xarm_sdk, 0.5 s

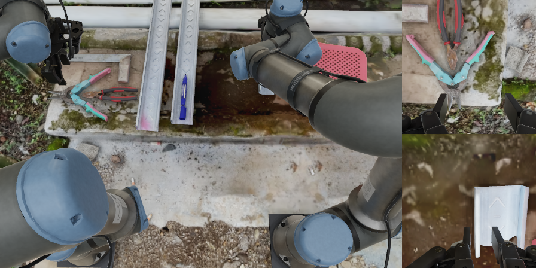R 553 -229 52, 0 2 -100, -3 -100 -2, 26. L 437 370 215, -7 6 -100, -100 -5 7, 66. Camera -34 -37 973, 36 2 -93, 2 -100 -1
right.set_servo_cartesian([552.8, -229.1, 51.7, -178.6, -0.1, -1.8])
right.set_gripper_position(253)
left.set_servo_cartesian([437.1, 369.8, 214.6, 176.1, 3.8, -87.4])
left.set_gripper_position(638)

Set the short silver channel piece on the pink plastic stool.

right.set_servo_cartesian([553.5, -225.3, 50.5, -178.6, 0.5, -1.8])
right.set_gripper_position(251)
left.set_servo_cartesian([437.0, 369.8, 214.7, 176.0, 3.8, -87.4])
left.set_gripper_position(644)
